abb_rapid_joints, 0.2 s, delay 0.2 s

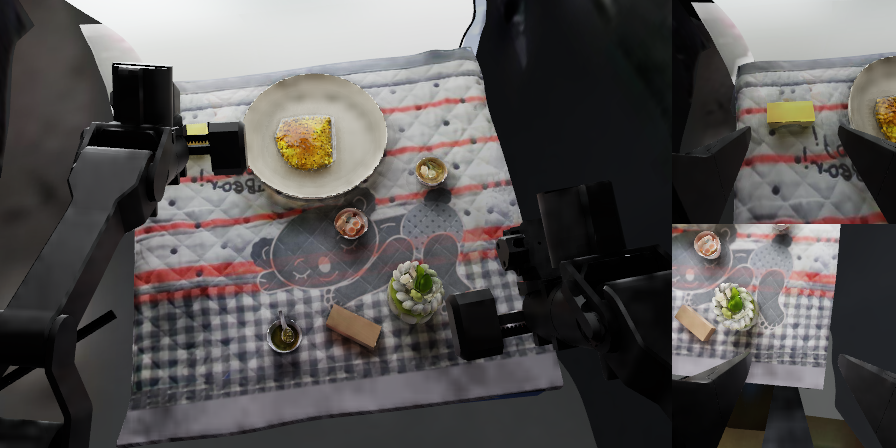R joints 6 88 65 -48 0 0, 337 -217 119, 33 4 -94, 10 -100 -1, 81. L joints -10 138 113 -25 -5 -6, 611 154 69, 65 -3 -76, -4 -100 0, 82. Camera 153 0 766, 42 -5 -91, -10 -100 0
T_ROB_R: MoveAbsJ [5.6,87.8,65.4,-48.1,-0.2,0.0], vmax, fine, tool0;
T_ROB_R: g_MoveTo 81.3;
T_ROB_L: MoveAbsJ [-10.5,137.8,113.3,-25.0,-4.9,-6.1], vmax, fine, tool0;
T_ROB_L: g_MoveTo 82.2;

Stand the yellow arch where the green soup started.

T_ROB_R: MoveAbsJ [6.6,88.5,65.7,-47.7,-0.2,0.0], vmax, fine, tool0;
T_ROB_R: g_MoveTo 82.5;
T_ROB_L: MoveAbsJ [-10.5,139.7,115.6,-25.4,-5.0,-6.2], vmax, fine, tool0;
T_ROB_L: g_MoveTo 83.1;
